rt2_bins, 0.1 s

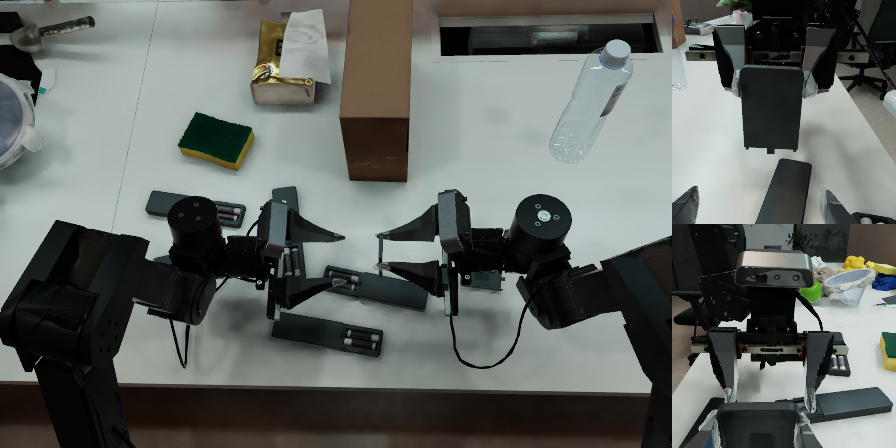R 313 -10 124, 1 100 -1, 100 -1 -3, 37. L 315 61 90, 1 -100 -6, -100 -1 3, 56. Camera -1 4 864, 43 7 -90, 3 -100 -6

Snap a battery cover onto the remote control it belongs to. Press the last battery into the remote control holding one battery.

0 128 128 128 128 128 128 177 129 128 128 128 128 129 87
